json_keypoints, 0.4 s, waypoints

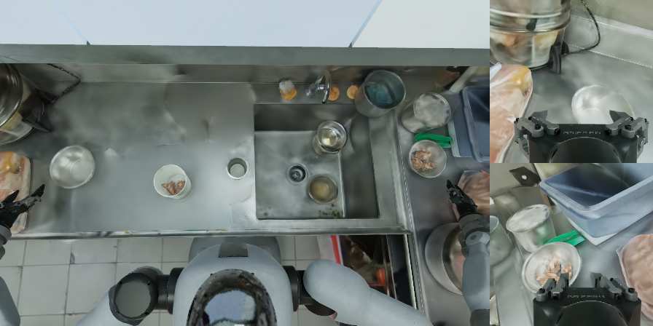R 290 -811 132, 73 -27 -63, -49 -85 -21, 35. L 287 697 154, 78 0 -62, 17 -96 21, 101. Camera 152 -5 1147, 21 -3 -98, -1 -100 3
{"right": {"points": [202.5, -779.0, 207.0, 303.7, -788.1, 137.6, 277.0, -834.3, 126.1]}, "left": {"points": [193.6, 697.4, 229.2, 297.4, 639.0, 166.9, 277.3, 755.5, 141.5]}}

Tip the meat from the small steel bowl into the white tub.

{"right": {"points": [211.6, -781.6, 197.8, 312.7, -791.1, 128.4, 286.5, -836.5, 117.2]}, "left": {"points": [193.6, 697.6, 229.2, 297.4, 638.8, 167.0, 277.2, 756.2, 141.5]}}
